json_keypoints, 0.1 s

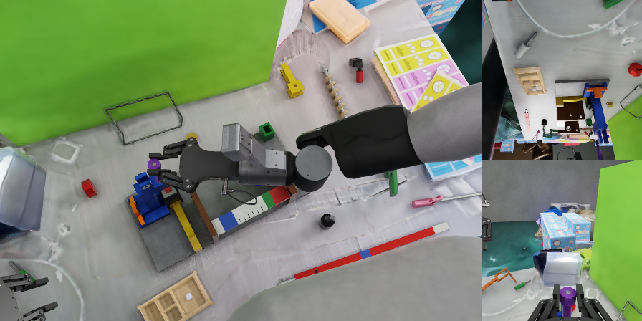R 386 119 245, 36 93 -3, 93 -36 0, 20. L 240 337 242, 11 -71 -69, 99 14 1, 32. Camera 117 64 928, 32 -11 -94, -32 -95 0
{"right": {"points": [343.2, 7.4, 249.0, 367.4, 126.5, 245.0, 404.7, 112.2, 244.8]}, "left": {"points": [227.9, 422.4, 325.5, 266.5, 340.3, 242.6, 214.5, 333.1, 242.2]}}

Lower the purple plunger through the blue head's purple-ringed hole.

{"right": {"points": [349.5, 9.7, 244.4, 382.2, 125.6, 244.2, 400.9, 118.6, 244.4]}, "left": {"points": [227.8, 422.4, 325.5, 266.9, 340.4, 242.6, 213.9, 333.0, 242.2]}}
